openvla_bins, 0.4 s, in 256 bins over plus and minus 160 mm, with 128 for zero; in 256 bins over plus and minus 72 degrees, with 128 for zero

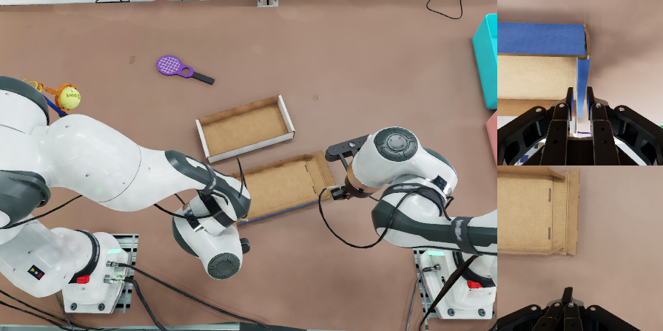R 273 81 909, 4 32 95, 95 -29 6, 0. L -96 122 1022, -13 -25 96, -95 30 -5, 20. Camera 1036, -4 -33 -94

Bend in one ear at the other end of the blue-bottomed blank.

128 127 128 128 128 128 0 127 128 131 110 133 127 57
